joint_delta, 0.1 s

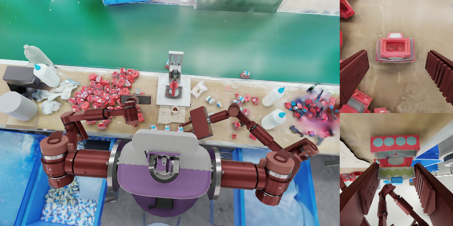R joints 133 -47 -145 -108 107 66 123, 243 -73 41, -24 81 -54, -97 -24 7, 36. L joints 47 70 -17 -120 -18 105 -80, 427 189 35, 50 1 -87, 4 -100 1, 62. Camera -41 -13 1148, 32 1 -95, 8 -100 1

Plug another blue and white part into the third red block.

R463509517509515486442486 L513501498513514489512501
